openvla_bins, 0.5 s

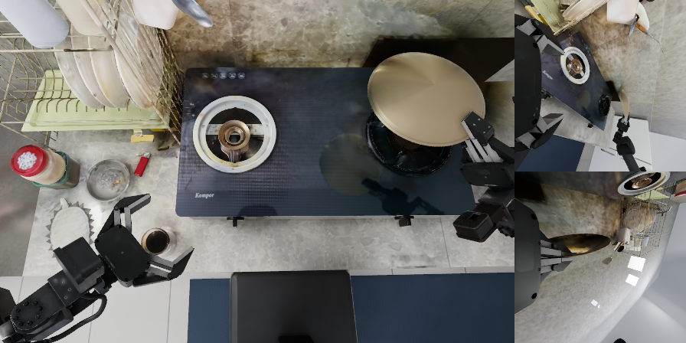R 364 -82 481, -62 -76 -19, 29 1 -96, 4. L -136 80 473, 66 -49 57, 67 73 -14, 107. Camera 826, 0 -28 -96

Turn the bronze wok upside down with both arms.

146 142 169 122 152 182 0 69 182 193 63 86 77 255
